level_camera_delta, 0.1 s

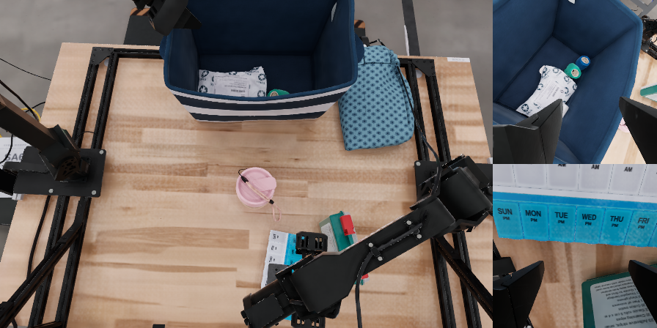R 138 726 -15, 16 99 -2, 11 0 99, 79. L -99 443 422, 65 76 7, 45 -31 -84, 49. Camera 797, 0 95 32, 100 0 0

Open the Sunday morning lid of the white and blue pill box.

R500500500500500500499 L500500500500500500501
